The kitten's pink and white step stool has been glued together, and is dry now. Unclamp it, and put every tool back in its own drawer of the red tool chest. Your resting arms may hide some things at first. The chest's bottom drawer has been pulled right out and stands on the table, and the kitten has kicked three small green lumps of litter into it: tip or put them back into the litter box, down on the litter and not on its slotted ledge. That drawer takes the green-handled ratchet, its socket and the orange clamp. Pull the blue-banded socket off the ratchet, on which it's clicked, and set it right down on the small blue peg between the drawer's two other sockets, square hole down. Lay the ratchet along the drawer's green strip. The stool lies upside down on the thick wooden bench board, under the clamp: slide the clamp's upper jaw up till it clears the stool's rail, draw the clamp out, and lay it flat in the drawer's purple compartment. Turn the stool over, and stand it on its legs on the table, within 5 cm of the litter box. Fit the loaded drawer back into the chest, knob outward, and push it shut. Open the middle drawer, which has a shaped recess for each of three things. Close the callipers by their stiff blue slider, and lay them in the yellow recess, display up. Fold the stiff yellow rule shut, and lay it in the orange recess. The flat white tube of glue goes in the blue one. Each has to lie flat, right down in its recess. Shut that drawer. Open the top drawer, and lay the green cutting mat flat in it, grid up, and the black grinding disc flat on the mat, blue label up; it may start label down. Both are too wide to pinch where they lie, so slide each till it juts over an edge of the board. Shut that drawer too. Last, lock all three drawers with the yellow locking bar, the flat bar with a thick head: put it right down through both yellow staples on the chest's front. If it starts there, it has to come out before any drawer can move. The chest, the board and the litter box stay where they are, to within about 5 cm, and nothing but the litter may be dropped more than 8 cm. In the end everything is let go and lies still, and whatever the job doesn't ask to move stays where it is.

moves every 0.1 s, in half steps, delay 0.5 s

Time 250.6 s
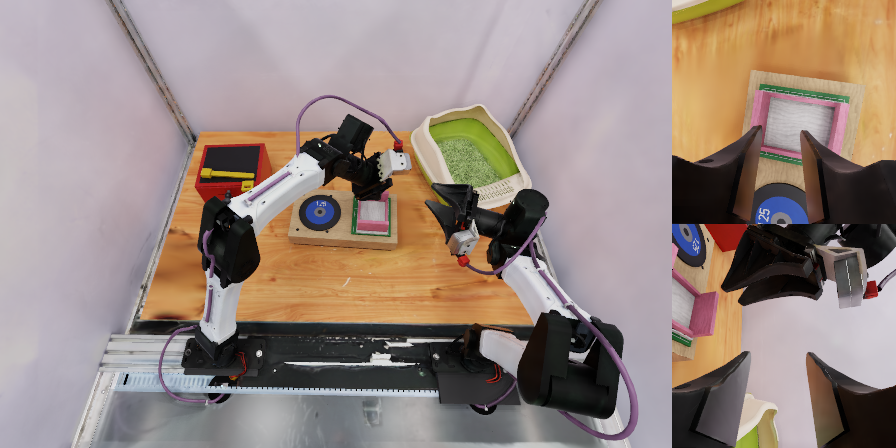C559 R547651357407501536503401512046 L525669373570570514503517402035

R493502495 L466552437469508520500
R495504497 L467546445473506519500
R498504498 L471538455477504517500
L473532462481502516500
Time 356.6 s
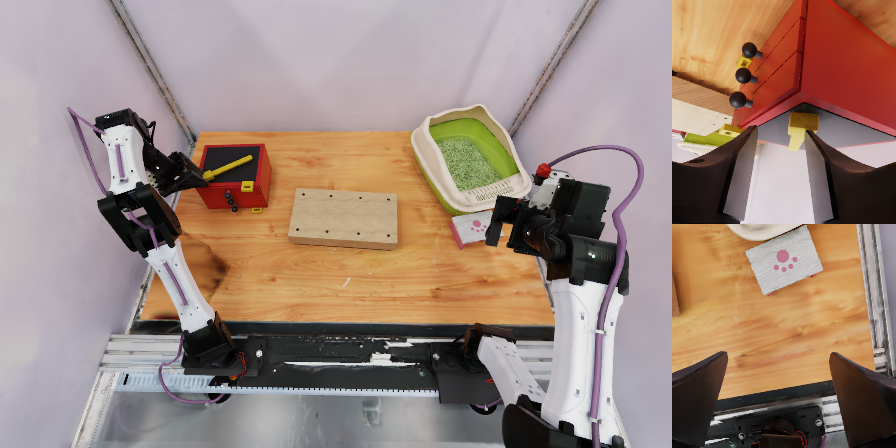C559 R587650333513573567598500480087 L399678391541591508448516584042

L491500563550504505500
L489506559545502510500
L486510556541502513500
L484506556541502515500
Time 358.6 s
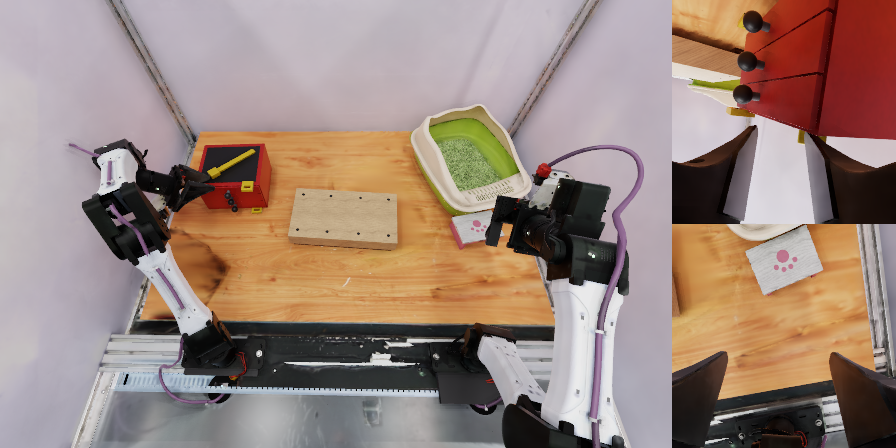C559 R587650333513573567598500480087 L402681393565572525452514587042

L494498513509502504500
L499496506
L500496502
L502496500
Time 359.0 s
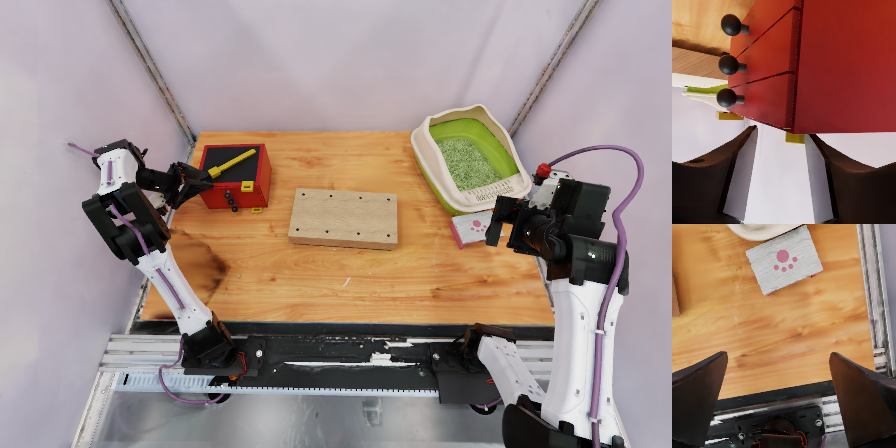C559 R587650333513573567598500480087 L400682396562573529451506587042

L504496499
L504496499
L504496499
L504496499
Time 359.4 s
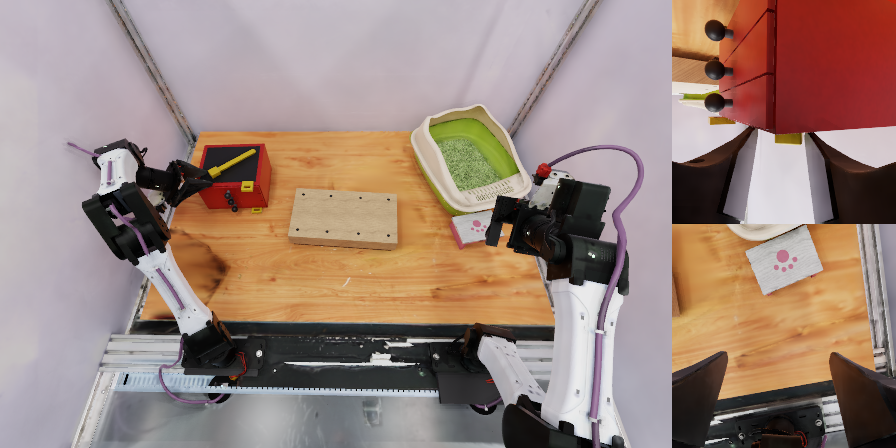C559 R587650333513573567598500480087 L399682398560573532451502587042

L504496499
L504496499
L502496500
L502496500
L502496500
L500496502
L500496502
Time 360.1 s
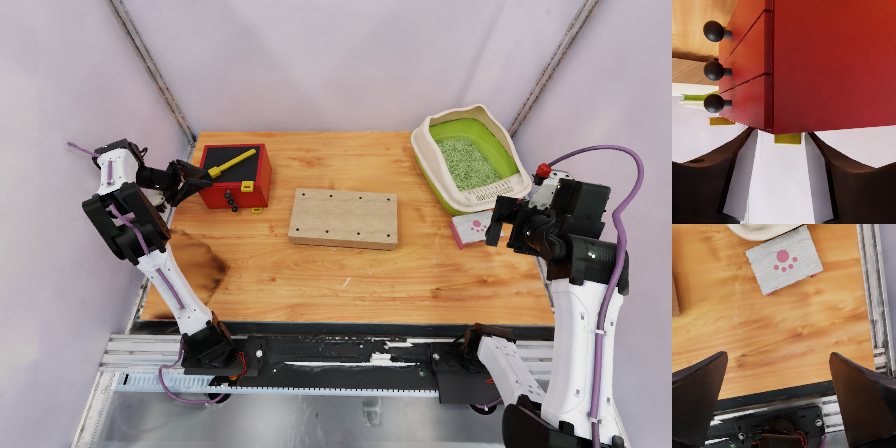C559 R587650333513573567598500480087 L399682397560573532452502587042

L501492506502486498500
L503488507501474496500
L513488514501470494500
L518484521503470495500
L515486528506476497500
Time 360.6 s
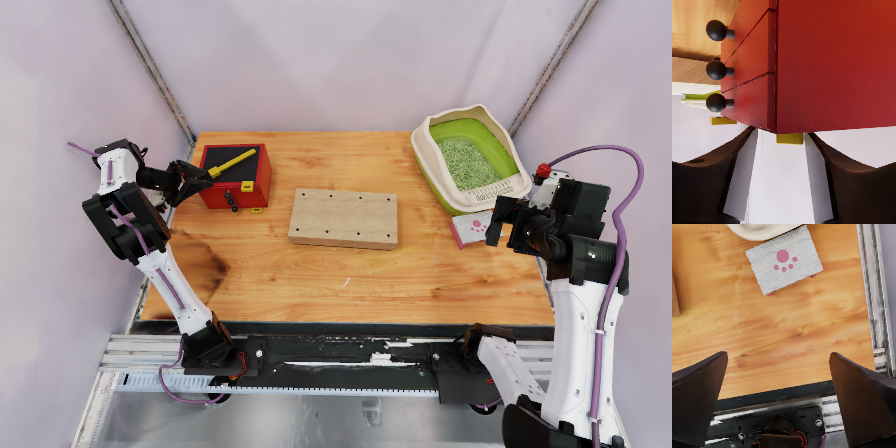C559 R587650333513573567598500480087 L399682397560573532452502587042

L513496526504482497500
L508500523504488497500
L506502519502490498500
L509504517502492498500
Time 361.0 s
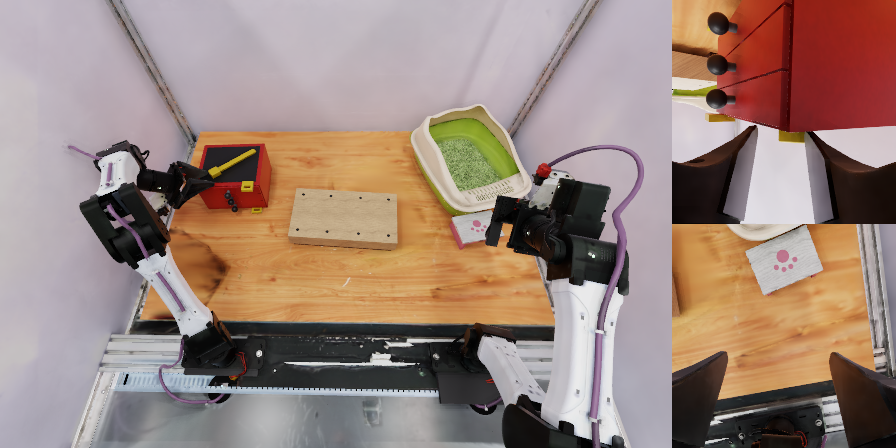C559 R587650333513573567598500480087 L401680397559573536444505583042

L513506514500494498500
L512508510
L507508507
L501508504
